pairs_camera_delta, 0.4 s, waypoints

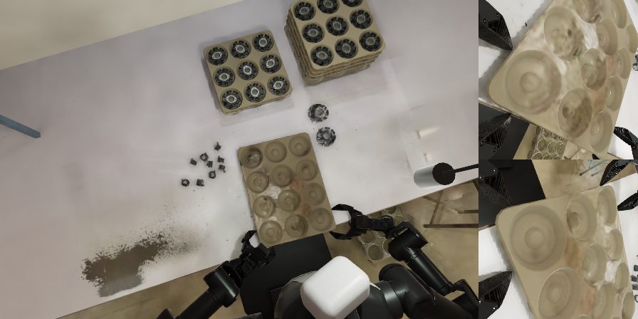R 398 271 1431, -72 4 69, 14 -97 20, 92. L 113 345 1409, 46 -36 81, 74 67 -13, 92. Camera 1464, 0 -19 -98

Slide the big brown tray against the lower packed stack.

R: position x=-1 y=-23 z=+0 rotation rx=+0.8 ry=-0.6 rz=-1.0 | L: position x=+4 y=-10 z=+3 rotation rx=+0.0 ry=+0.4 rz=-0.6
